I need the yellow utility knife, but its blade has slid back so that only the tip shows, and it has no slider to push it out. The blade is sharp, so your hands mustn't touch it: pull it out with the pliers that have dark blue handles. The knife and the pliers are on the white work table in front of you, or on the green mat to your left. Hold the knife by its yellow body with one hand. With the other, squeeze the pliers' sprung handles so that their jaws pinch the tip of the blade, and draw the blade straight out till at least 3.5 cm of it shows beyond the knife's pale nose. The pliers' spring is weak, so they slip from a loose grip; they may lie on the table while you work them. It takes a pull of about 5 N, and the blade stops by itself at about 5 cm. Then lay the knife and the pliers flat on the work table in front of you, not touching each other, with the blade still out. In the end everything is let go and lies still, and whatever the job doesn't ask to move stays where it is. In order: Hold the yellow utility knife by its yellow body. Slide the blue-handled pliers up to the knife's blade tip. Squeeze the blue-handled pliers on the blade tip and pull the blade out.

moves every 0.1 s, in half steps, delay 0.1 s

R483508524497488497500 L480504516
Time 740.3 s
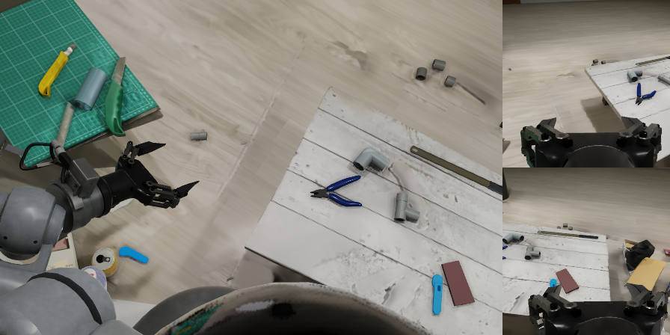C569 R605719249523558578596500472097e521683131 L464718335561557555568499426097e398683207

R465514548494478496500 L460510530498496501500
R459514556494474496500e581490478 L452514536e455482528
R459516556494474496500e590490478 L455512534498496501493e445472530
R456520558492472495500 L448518533497496503493
R461518554494474496500 L450516532499496503494
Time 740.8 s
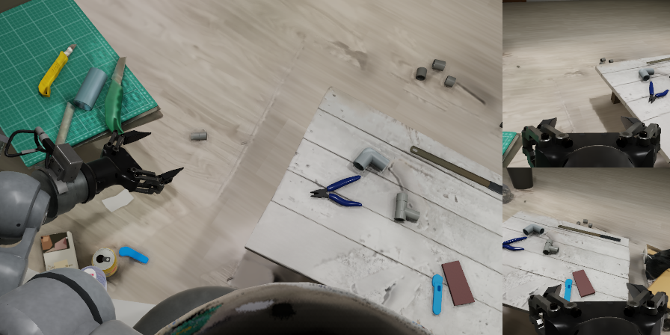C569 R596723262510561578600494492097e536683129 L454720343559558556570498428092e391681213

R461516555494474496495 L452514536499496503494e466484528
R457520557493474494495 L452512537e461480532
R459516554493474494500e601498517 L452514531497496503500
R458520552492474497500e607494523 L450516532496494501495
R458522552492472495500 L452514536
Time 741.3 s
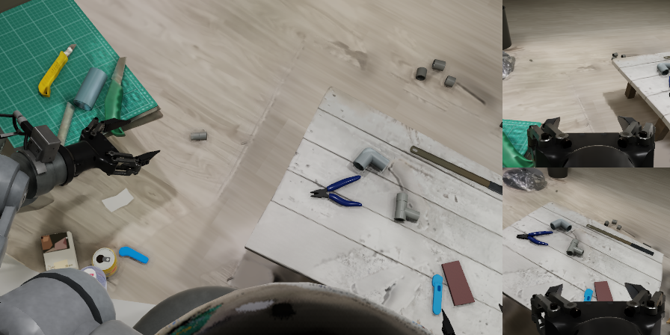C569 R587726274497565576599491512093e557685133 L443723351557560557571498430086e384679220

R459520550493474494500 L453512535498496501500e469478531
R459520550492472495500 L450512536e465472533
R456522553492470495500 L443516537497496503500
R468522540492476495500 L450516532497494503500
R468524534490474495494e602460560 L453514535498496501492
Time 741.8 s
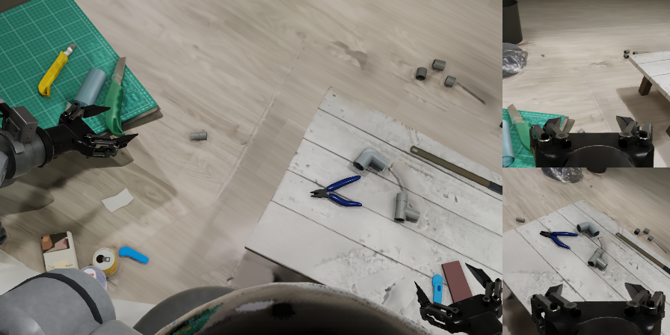C569 R577729289483569571593487535093e583683146 L431726360554561558574498432082e378675228

R467524538488470492494 L447514540498496501492e473478536
R475520529492476495500 L453512533498494501495e475474529
R475524524492476495500e536504561 L452516531497494503495
R469522536492472495500e530518578 L446516538497492503500
R472514534494478496500 L456510532497494503500
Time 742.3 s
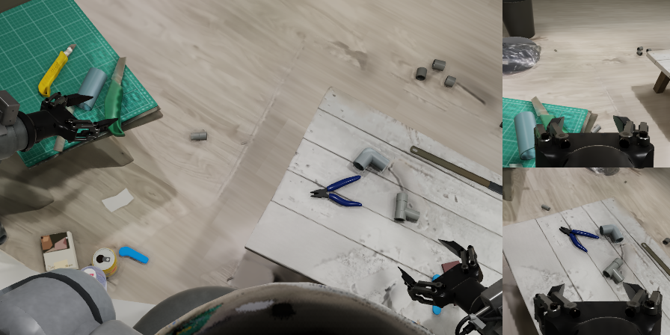C569 R570733299470575559579486559088e602678165 L418729370551563559577498436072e374672236

R473518532492478497500 L455512532496494501495e484482530
R469518536492472495500 L447514540496492501500e480478538
R476512533494478496500 L451516529497492503500
R473514530493478498494 L453516529495492504495
R471516537492472497494 L448516537495490504500
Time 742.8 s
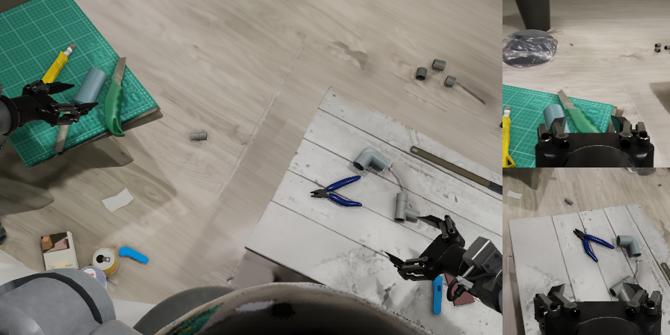C569 R564736307462580547565487575086e607681184 L407732378546566560580498441066e370669244

R476512533494478496500 L457510533497492503500
R473514532494478496500 L456514530496490501495e486478531
R469516536492470495500 L448514539494488502500e483472541
R476512533494478496500 L453516529495492504500
R473514532494478496500 L453516529495490504495
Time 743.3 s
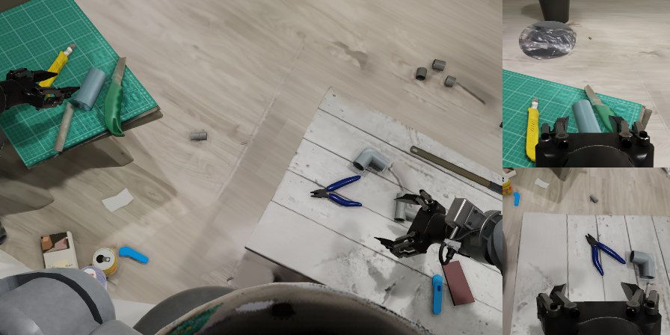C569 R558739316457584533546489588083e609680203 L396734388539569561585499447060e368665253

R470518533492472495500 L445516536495488504500
R474510533494478496500 L457510533497492503500e491478538
R475512531494478496495e497476576 L454514530494490502495e492474540
R473516536492472495495e494468590 L443520535493490505500
R477514530494476496500 L452514531495492504500
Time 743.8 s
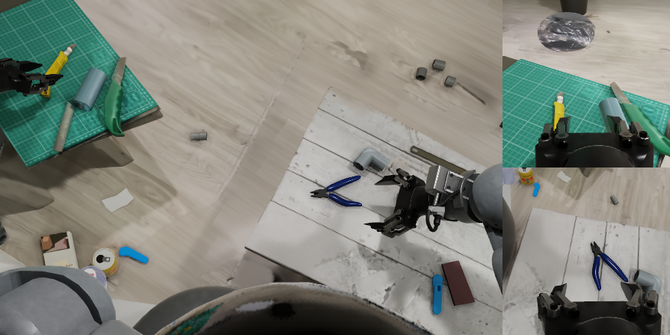C569 R552741324455587518524492597079e608677222 L384738397531572562589499455053e367662262

R475516529494478496500 L456514530497490503500
R479516529492476495500 L456518530496490501500
R476510533494478496500e484460577 L457516527496492501500e498478539
R484508519497488497500e497460548 L472510515497494503500e495474527
R494518511496490495500 L476516509497496503492
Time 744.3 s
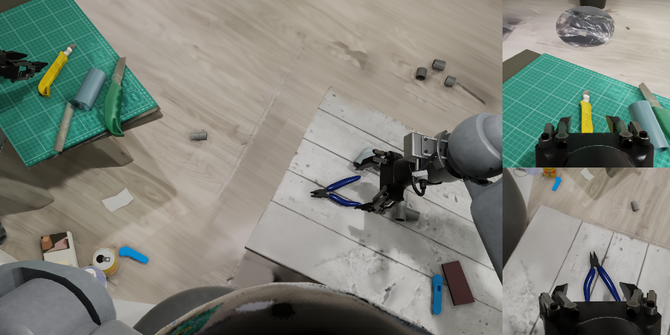C569 R547743331455589506506496600078e604671239 L374740404526574562592501461052e367659271

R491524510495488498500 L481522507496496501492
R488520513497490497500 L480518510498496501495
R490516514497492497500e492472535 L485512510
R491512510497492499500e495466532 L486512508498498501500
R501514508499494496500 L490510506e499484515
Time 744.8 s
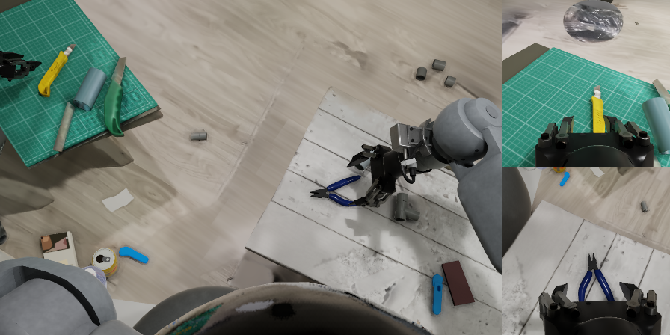C569 R544747334457590500498499600078e601666247 L370744406524575561593500463045e367658275

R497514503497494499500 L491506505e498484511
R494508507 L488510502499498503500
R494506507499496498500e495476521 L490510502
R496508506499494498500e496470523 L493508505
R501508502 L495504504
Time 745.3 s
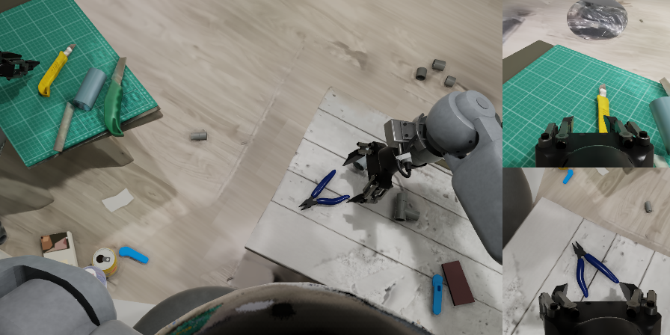C569 R543749336457590497493500600078e599663252 L369746407523576561593501464045e368656278

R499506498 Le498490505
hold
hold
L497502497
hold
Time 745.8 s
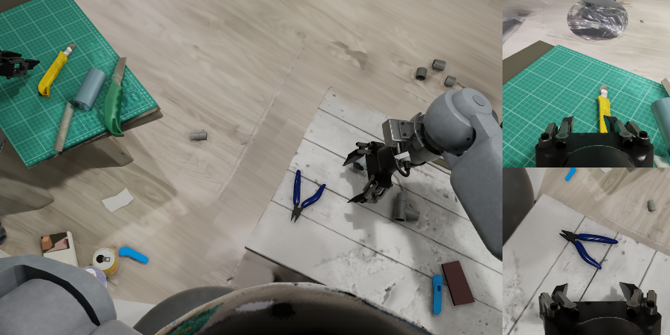C569 R544750336458591497493500600078e599661253 L369746408523576561593501464045e367655278

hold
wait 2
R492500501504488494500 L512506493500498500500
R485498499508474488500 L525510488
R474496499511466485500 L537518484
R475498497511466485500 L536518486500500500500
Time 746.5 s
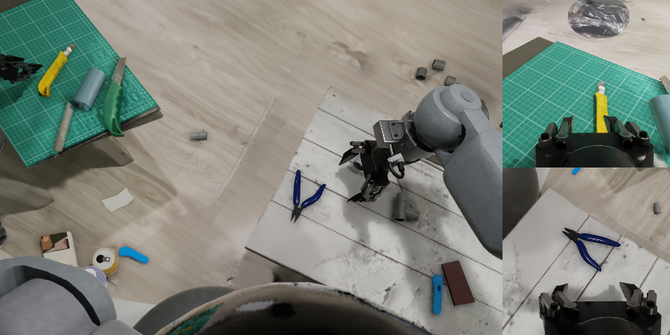C569 R542750336465594496478496597078e598659256 L371748406522576562594501465045e367657276

R475498497510468486500e489462528 L527526487
R477498496509468484500e489458528 L524532489
R481498494511466483500 L513532495e503500507
R476502492510466486500 L506530500e502500512
R477500496510468486500 L500524500
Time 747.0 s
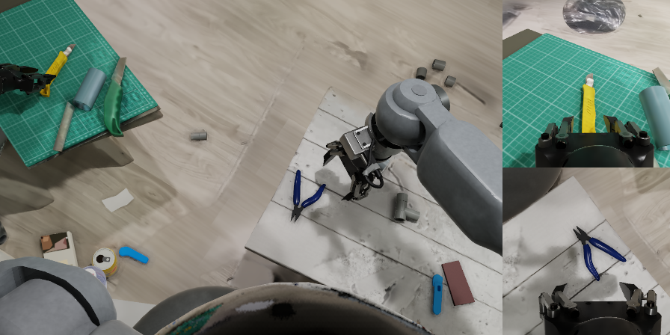C569 R536749336479598497450492586078e595652262 L376755404522576561594501466045e368659275

R476500498510468486500 L500520500
R475504497509466484500 L500514500
R475506497511466483500e481476522 L499512498
R475506497511466485500e482478520 L500508500500498500492
R479506495510466486500 L500506500500498500492
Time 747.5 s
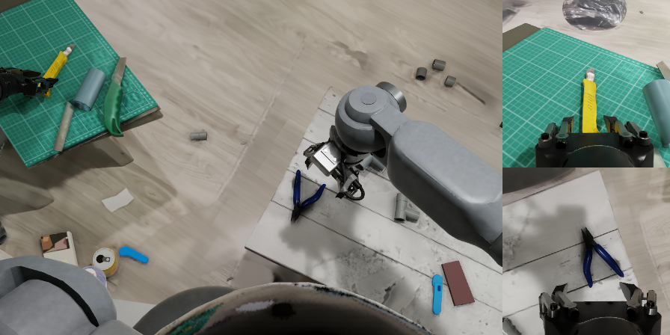C569 R531749337492600502429493570078e591648266 L375758404521576562594501466044e369660277

R479508495508470486500 L502502499499500498460
R481506496508476488500 L502500499499502498462
R483504496507480491500 L503500501500500500475
R490502497502488495500 L503500501500500500479
R491502499502488495500 L504500500500502500479
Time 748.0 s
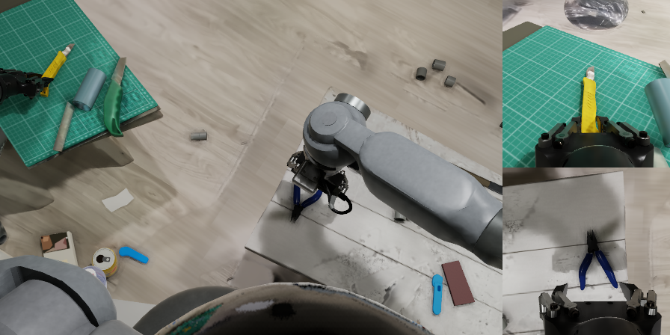C569 R526751336501600508414497551078e587645269 L375759404521576561594501466023e369660277

R494502500503486492500 L502500499500500500479
R489502498505484492500e494510502
R489502498506484493500e494514500 Le498490505
R487504494501490497500 Le498490505
R495500498
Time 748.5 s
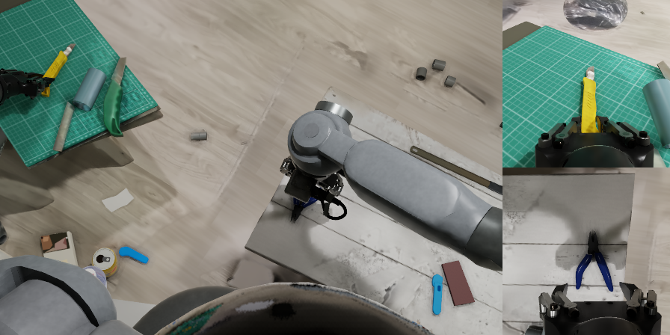C569 R525751336506599512409500542078e586646270 L376759404521576562594501467023e369660277

hold
hold
hold
hold
hold
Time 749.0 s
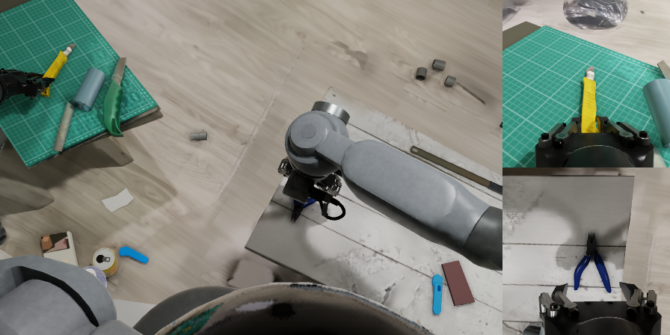C569 R524751336506599512409501541078e585646271 L375759403521576561594501466023e368658276

hold
R502516499491502505500 L513472495503506503490
R501532497484502508500 L525446488505512509490
R501536504482504509500 L534432489508516510490
R498530505490502506500 L549442483511520511490
R498526507 L555454475512522515490
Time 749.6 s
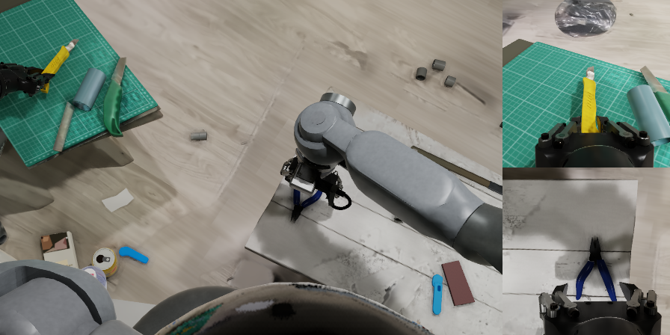C569 R525757336501600502409501542078e583650271 L381748401522574563590510457023e365654271

R496518501e494526496 L545472478508518510490
R497516499e496526495 L549474481510520509490
R496512501 L554474473512524515490
R501506504 L539482479508516510490
R499504503500502500490 L545482483510518509490
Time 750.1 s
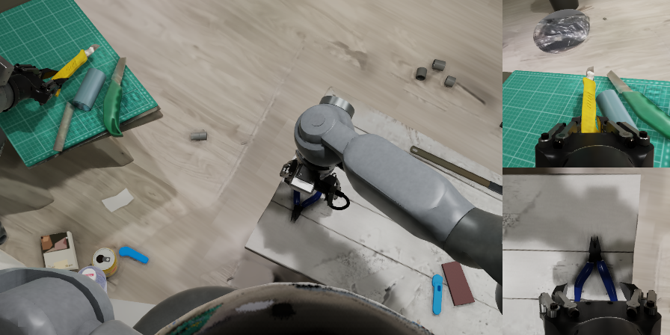C569 R525761336501600501409501541078e581654271 L393742395525572565579523443023e363650263

R496504501500500500490 L551480476513524517490
R496504501500500500460 L564482467513528517490
R498502501500500500460e500512496 L567480468515528516490
R498502501500500500460e502514495 L564484467513528518490
R495502498499502503460 L566486466513528518490
